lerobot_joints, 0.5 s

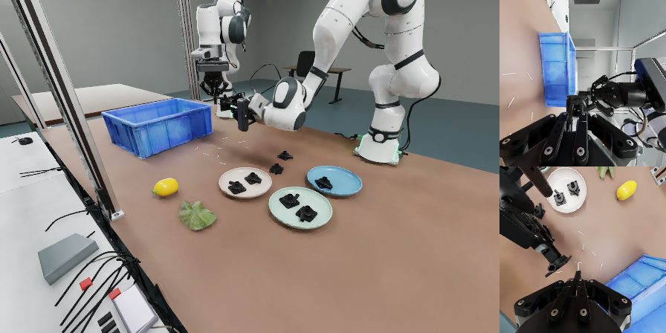R joints 87 22 -50 -101 19 114 -23, 449 -87 256, 0 0 -100, 82 -57 0, 2. L joints -25 24 -10 -126 -119 111 64, 432 -15 246, 1 -100 0, 0 0 100, 18. Camera 1082 696 479, -64 -59 -49, -67 74 0
{"right_j1.pos": 87.4, "right_j2.pos": 22.3, "right_j3.pos": -49.5, "right_j4.pos": -101.4, "right_j5.pos": 19.2, "right_j6.pos": 114.5, "right_j7.pos": -22.7, "right_grip.pos": 2, "left_j1.pos": -25.4, "left_j2.pos": 23.9, "left_j3.pos": -10.3, "left_j4.pos": -125.5, "left_j5.pos": -118.9, "left_j6.pos": 110.9, "left_j7.pos": 64.3, "left_grip.pos": 20}

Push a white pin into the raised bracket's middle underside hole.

{"right_j1.pos": 91.0, "right_j2.pos": 20.5, "right_j3.pos": -49.8, "right_j4.pos": -103.3, "right_j5.pos": 17.9, "right_j6.pos": 115.2, "right_j7.pos": -17.6, "right_grip.pos": 1, "left_j1.pos": -25.4, "left_j2.pos": 23.9, "left_j3.pos": -10.3, "left_j4.pos": -125.5, "left_j5.pos": -118.9, "left_j6.pos": 110.9, "left_j7.pos": 64.3, "left_grip.pos": 0}
